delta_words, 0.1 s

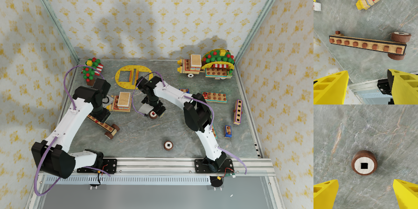R -13 884 466, -1 100 0, -75 0 66, 78. L -288 773 379, -24 96 17, 84 29 -46, 56. Camera 954, 1 87 49, 100 -1 0

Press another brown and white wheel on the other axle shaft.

R down 6 near 2 tipright 1 open 1 L left 17 down 2 away 9 tipaway 6 ccw 15 open 1
